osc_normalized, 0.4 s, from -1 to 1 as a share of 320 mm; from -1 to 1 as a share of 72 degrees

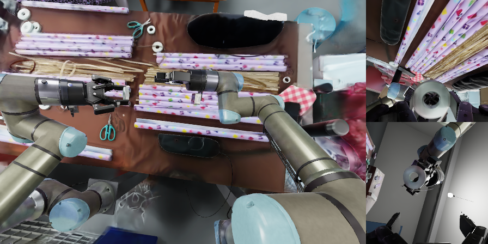R 524 87 340, -14 94 30, -27 -33 91, 88. L 458 192 323, 22 -81 -55, 90 39 -21, 56. Camera 309 -55 820, 15 7 -99, 11 -99 -5

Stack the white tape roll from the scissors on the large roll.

[-0.120, 0.134, -0.096, 0.133, 0.110, 0.104, -1.00, 0.000, 0.000, 0.000, 0.000, 0.000, 0.000, 0.65]
